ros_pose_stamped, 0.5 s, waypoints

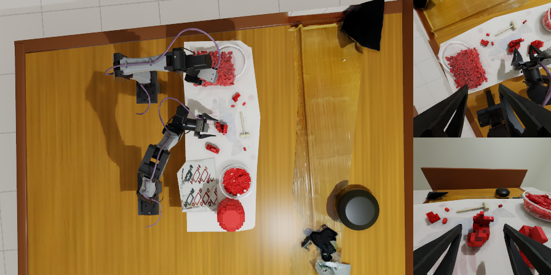R 320 43 77, 97 -15 -22, -14 -99 4, 67. L 277 262 262, 35 -13 -93, -30 -95 2, 50. Camera 351 1 1996, -4 0 -100, 100 -1 -4
right_pose: {position: {x: 0.3197, y: 0.0433, z: 0.0772}, orientation: {x: 0.779, y: -0.043, z: 0.623, w: 0.059}}
right_gripper: {position: 0.0673}
left_pose: {position: {x: 0.2769, y: 0.2622, z: 0.2622}, orientation: {x: 0.970, y: -0.148, z: 0.187, w: 0.040}}
left_gripper: {position: 0.0503}

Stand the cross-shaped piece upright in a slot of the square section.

right_pose: {position: {x: 0.2974, y: 0.0341, z: 0.1148}, orientation: {x: 0.864, y: -0.114, z: 0.490, w: 0.002}}
right_gripper: {position: 0.0677}
left_pose: {position: {x: 0.2771, y: 0.2620, z: 0.2628}, orientation: {x: 0.969, y: -0.152, z: 0.189, w: 0.039}}
left_gripper: {position: 0.0500}
